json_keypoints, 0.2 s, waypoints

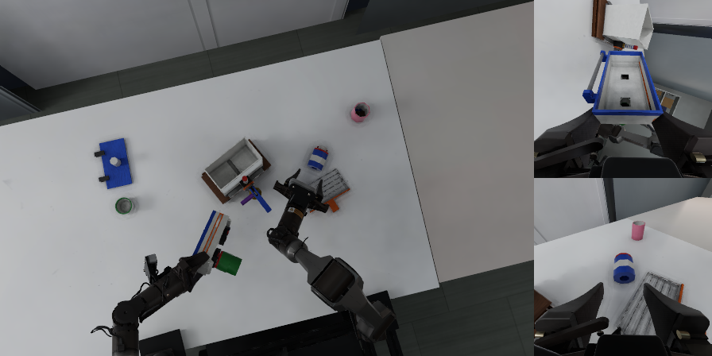R 419 -224 51, 70 -52 -49, -61 -79 -4, 66. L 250 105 231, 37 -81 -46, 38 -32 87, 76. Camera 237 -64 1499, 15 -3 -99, -22 -98 0
{"right": {"points": [335.3, -161.5, 109.2, 445.8, -190.3, 52.6, 393.1, -257.9, 49.0]}, "left": {"points": [205.3, 201.8, 285.4, 267.9, 89.5, 272.2, 231.4, 120.0, 188.8]}}

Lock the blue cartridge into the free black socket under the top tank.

{"right": {"points": [343.1, -169.8, 104.1, 452.4, -196.2, 43.8, 402.2, -266.4, 45.5]}, "left": {"points": [205.2, 201.8, 285.4, 260.1, 96.1, 254.3, 239.2, 113.4, 206.7]}}
